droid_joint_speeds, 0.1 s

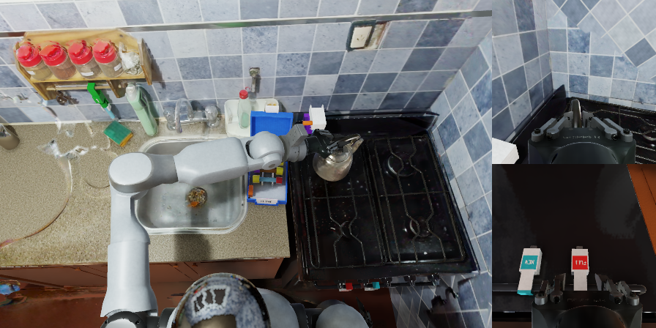R joints 37 -70 -135 99 -153 -28 12, 79 -406 -183, 82 0 -57, 0 100 0, 49. L joints 152 81 -109 -81 -98 13 -2, 521 -354 249, 29 -89 -35, -95 -31 0, 16. Camera 21 -42 1143, 43 1 -90, -3 -100 -2

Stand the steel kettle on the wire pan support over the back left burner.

[0.00, 0.00, 0.00, 0.00, 0.00, 0.00, 0.00, 0.51, 0.10, 0.11, 0.05, 0.15, 0.06, -0.06, 0.04, 1.00]
